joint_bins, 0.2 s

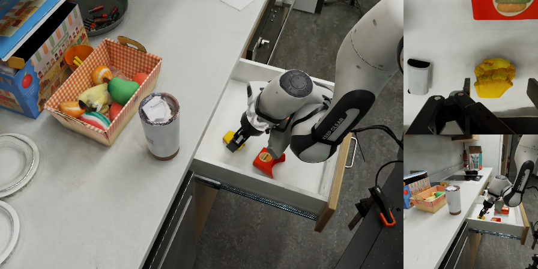R joints -22 38 5 -126 -49 186 30, 592 -79 67, 35 2 -93, -3 100 1, 71. Camera 274 493 1041, 35 -44 -83, -79 -62 0

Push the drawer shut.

123 113 131 117 128 118 128 88
